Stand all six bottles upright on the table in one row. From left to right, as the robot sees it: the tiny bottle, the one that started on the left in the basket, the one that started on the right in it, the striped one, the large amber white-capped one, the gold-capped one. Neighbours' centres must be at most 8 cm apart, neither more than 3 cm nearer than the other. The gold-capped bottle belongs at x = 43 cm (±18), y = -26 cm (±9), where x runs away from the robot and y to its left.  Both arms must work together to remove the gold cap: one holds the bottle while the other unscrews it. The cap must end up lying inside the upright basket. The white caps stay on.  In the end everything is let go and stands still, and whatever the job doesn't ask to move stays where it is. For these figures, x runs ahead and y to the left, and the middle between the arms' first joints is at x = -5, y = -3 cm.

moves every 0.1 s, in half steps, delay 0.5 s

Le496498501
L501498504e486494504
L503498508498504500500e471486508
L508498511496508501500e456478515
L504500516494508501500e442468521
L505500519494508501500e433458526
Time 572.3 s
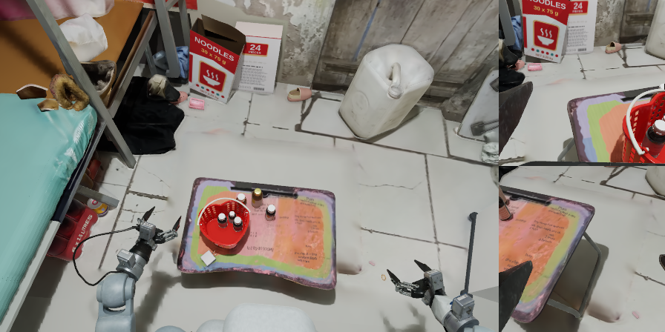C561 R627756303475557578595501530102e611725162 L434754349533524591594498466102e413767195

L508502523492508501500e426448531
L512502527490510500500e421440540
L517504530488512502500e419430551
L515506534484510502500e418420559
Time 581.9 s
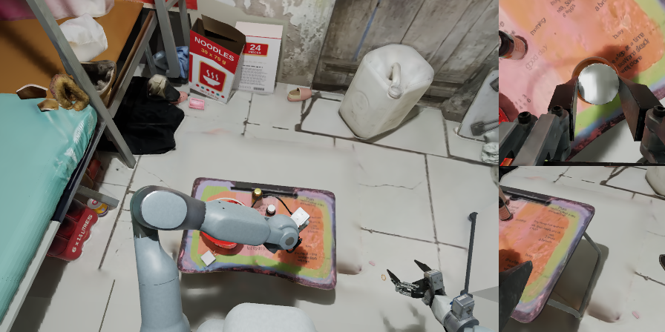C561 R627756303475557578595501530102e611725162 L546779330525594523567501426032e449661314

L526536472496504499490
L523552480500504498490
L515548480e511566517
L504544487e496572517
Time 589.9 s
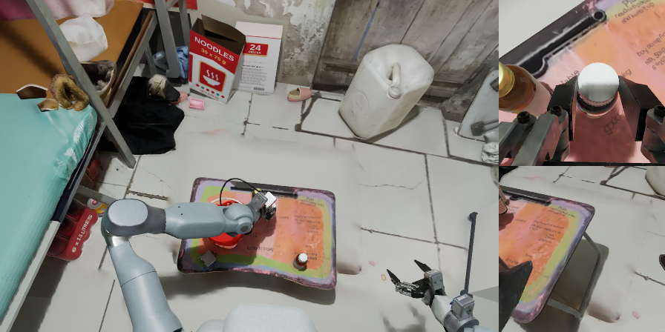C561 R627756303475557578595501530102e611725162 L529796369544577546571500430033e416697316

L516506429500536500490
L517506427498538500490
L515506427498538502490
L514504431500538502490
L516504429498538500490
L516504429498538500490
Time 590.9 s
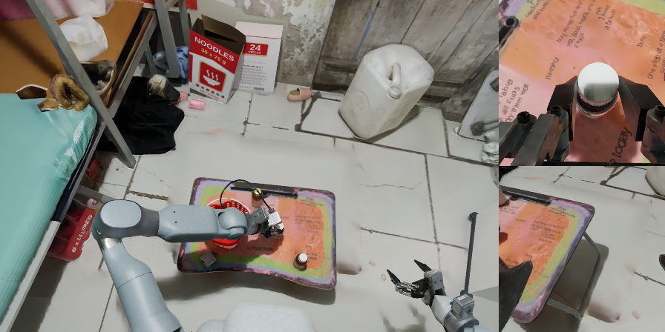C561 R627756303475557578595501530102e611725162 L537795344561576520530501405033e414692314

L518512435500538500490
L509530452500530500490
L505540469500522502490
L500540484498512502490
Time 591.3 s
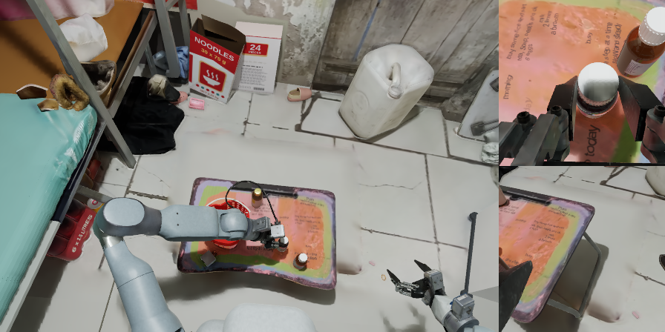C561 R627756303475557578595501530102e611725162 L540796330564576502502501400033e416690315

L499530492
L498520498498500500521
L499510496498500500521
L500504498500500500517
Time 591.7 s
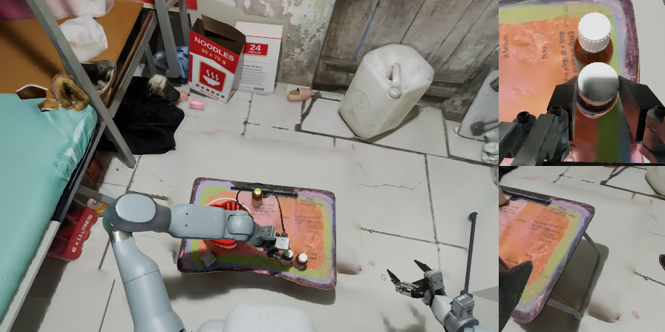C561 R627756303475557578595501530102e611725162 L544798318563576487478501402033e422688318

L498504498500500502505
L497504496
L499504496
L499504496
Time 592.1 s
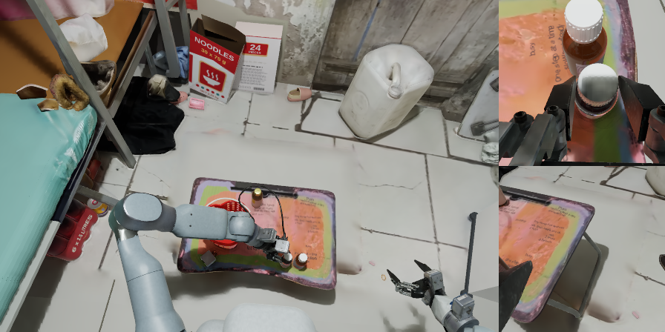C561 R627756303475557578595501530102e611725162 L544803317563576484475501403041e425691319

L498480498
L498456498
L500422502500498498492
L502402502500496498492
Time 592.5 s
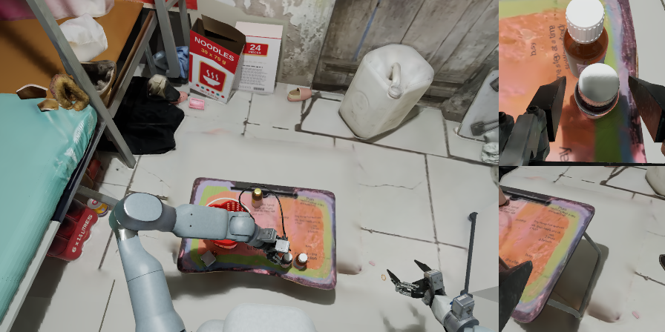C561 R627756303475557578595501530102e611725162 L544803317562577485475501403052e425690319

L488394512502496500494e466432465
L472396518502496500500e457432456
L454434533
L443468539502496498500
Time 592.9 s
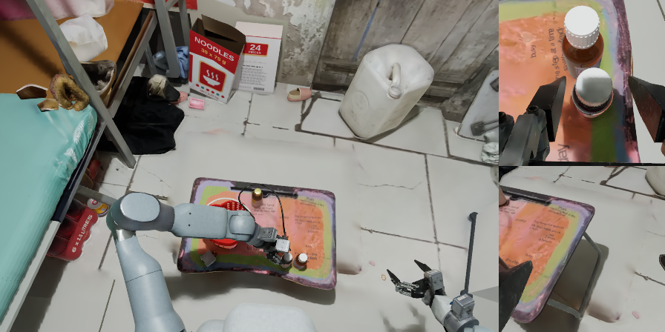C561 R627756303475557578595501530102e611725162 L543797317562577484476500403051e423687318

L437488542
L438492544502494500500
L438496544502494500500
L436498544500494500500
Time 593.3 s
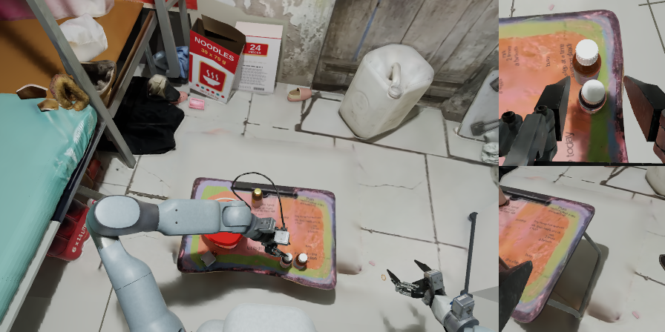C561 R627756303475557578595501530102e611725162 L540778319562577486478500402045e416676311

L436500546
L436500546500494500500
L434500546500494500500
L434500544
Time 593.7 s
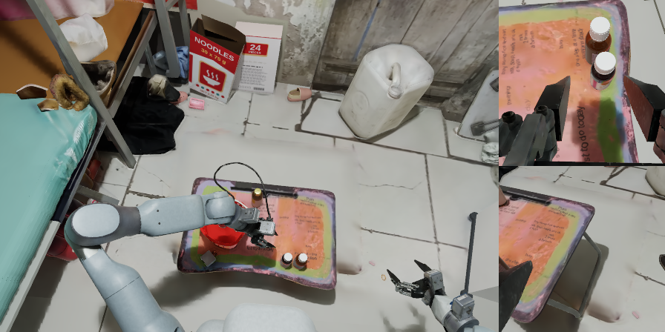C561 R627756303475557578595501530102e611725162 L528775326563576488481500402045e407674305

L436498546502494502500e481496479
L436498546502494502500e481496479
L434498544500496500500
L434500546500494500500
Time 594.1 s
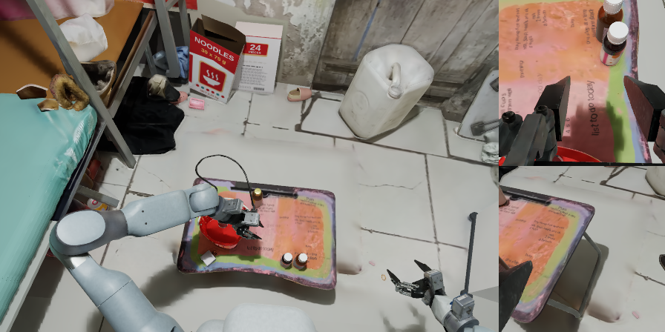C561 R627756303475557578595501530102e611725162 L515775334564576489483500401045e400675300

L432500549502494500500
L460500530
L460508530500494500500
L452514529
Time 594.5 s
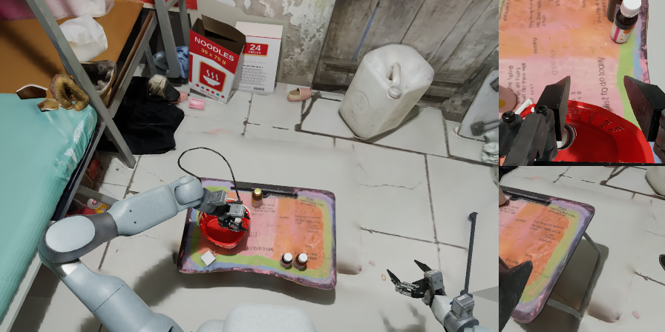C561 R627756303475557578595501530102e611725162 L502775342563577491485500401045e395675295

L443518537
L459526526500496502500
L474532518
L483532509500496500500
